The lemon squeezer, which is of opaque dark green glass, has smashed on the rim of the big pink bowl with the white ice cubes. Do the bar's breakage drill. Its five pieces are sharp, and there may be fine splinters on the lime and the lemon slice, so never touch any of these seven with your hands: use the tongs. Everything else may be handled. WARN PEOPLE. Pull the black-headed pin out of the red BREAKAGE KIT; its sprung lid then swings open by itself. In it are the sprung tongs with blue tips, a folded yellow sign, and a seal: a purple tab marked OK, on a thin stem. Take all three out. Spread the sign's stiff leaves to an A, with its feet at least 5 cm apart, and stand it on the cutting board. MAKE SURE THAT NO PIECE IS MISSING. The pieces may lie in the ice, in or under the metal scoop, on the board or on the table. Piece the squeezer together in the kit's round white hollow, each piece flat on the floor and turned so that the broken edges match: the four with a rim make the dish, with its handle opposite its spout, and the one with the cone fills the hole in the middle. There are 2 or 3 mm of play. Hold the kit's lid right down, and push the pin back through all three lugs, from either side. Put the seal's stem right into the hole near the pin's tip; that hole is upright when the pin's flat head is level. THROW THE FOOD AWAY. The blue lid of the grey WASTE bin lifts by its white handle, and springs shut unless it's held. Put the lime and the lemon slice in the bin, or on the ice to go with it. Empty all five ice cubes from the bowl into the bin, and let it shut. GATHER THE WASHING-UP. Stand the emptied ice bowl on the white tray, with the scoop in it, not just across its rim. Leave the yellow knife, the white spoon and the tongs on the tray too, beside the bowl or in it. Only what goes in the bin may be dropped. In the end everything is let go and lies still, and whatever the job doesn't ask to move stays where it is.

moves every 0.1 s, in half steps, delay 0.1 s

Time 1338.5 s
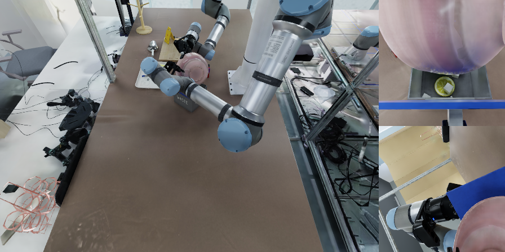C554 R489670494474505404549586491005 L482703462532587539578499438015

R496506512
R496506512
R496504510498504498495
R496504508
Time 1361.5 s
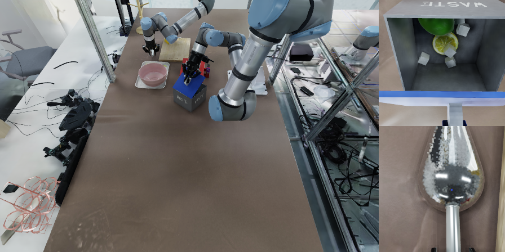C554 R423745612497597525599500512042 L495702480463579451579499438015

L504504508490500510490
L504504506490500508490
L502504506490500508490
L502504506490500508490
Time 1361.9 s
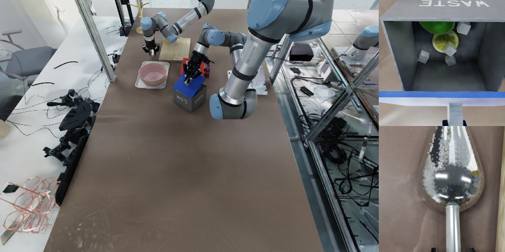C554 R423745612497597525599500512042 L496702481460575448579500438015

L502504506492500508490
L502502506492500508490
L502502506492500506490
L502502506492500506490
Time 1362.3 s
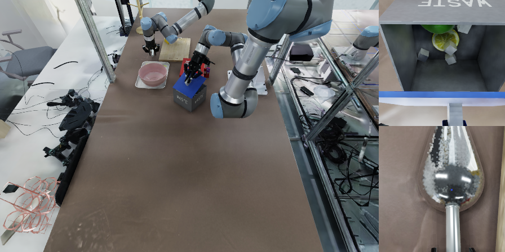C554 R423745612497597525599500512042 L496703481457572445579500438015

L502502506492500506490
L502504506490502506490
L502504504492502506490
L502502504494500506490
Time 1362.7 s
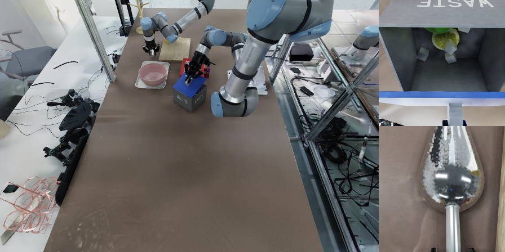C554 R423745612497597525599500512042 L497703482455569443579500438015

hold
hold
hold
hold
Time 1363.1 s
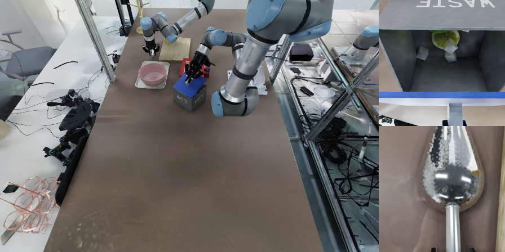C554 R423745612497597525599500512042 L497703482454567441579500438015

hold
hold
hold
R500500500500500500460 L498500500500502500521
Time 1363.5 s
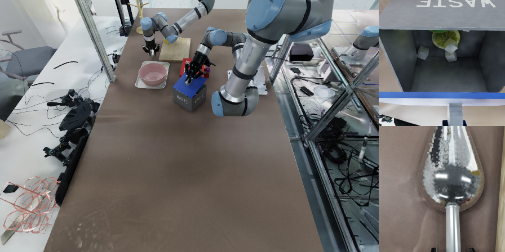C554 R423745612497597525599500512042 L497703482454566441579500438015

R500500500500500500460 L498500500500502498521
R500500498500500500460 L498500500500502498521
R500500500500500500460 L500500498500500498521
R500500498500500500474 L500500498500500500520
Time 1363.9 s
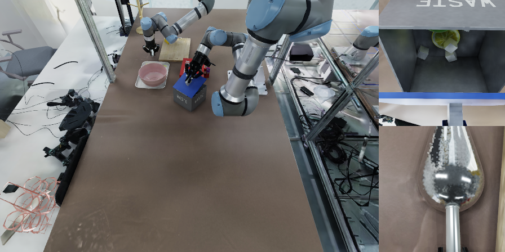C554 R423745612497597525599500512022 L497703482454566441578500438023

R500500498500500500483
R500500498500500500483
R500500498500500500483
hold
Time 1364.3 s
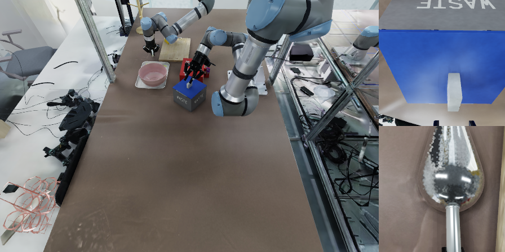C554 R423745612497597525599500512018 L497703482454566441578500438036

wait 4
R500492500 L500490496
R500482500 L500478496
R500474500 L500468494
R500470500 L498462488
R498468506 L493460482
R498468506 L491460478
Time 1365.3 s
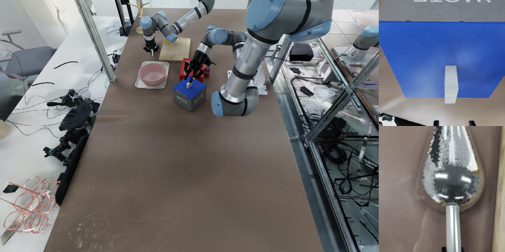C554 R423743611497597525599500513018 L497700481454566441578500438036

R498468506 L491460474
R498468506 L491462468
R498468506 L491464468
R498472506 L489468468
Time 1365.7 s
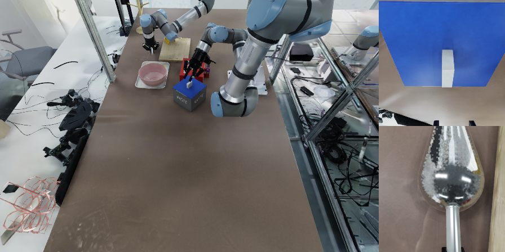C554 R423739611497597525599500513018 L496696478454567441578500438036

R498478506 L489474468
R498482506 L489478468
R498486506 L489482470
R498488506 L491484472
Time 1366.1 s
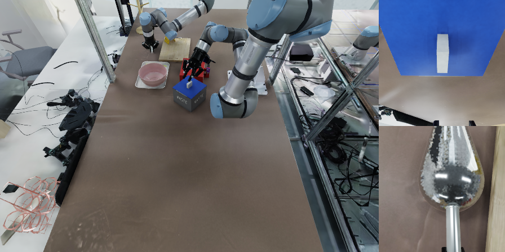C554 R423736611497597525599500513018 L495692474454567441578500438036

R498490508 L491486476
R500490508 L491486478
R500492508 L493488480
R500492506 L493490482
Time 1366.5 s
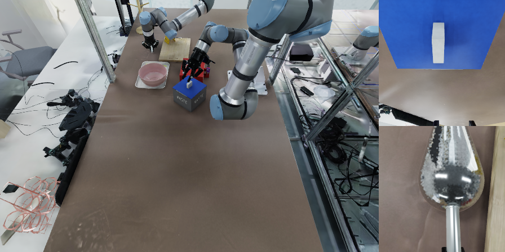C554 R423735611497597525599500513018 L494691471454567441578500438036

R498494506 L494490484
R498494506 L494492484
R498494506 L494492486
R498494506 L496494488
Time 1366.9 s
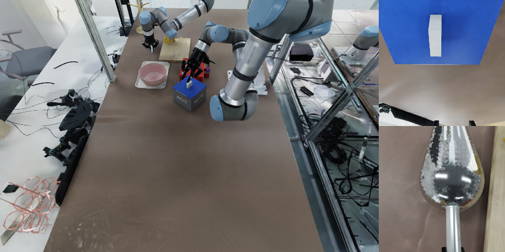C554 R423735611497597525599500513018 L494690469454566441578500438036

R498496506 L496494490
R498496506 L496494492
R498498506 L496494492
R498498506 L496494492
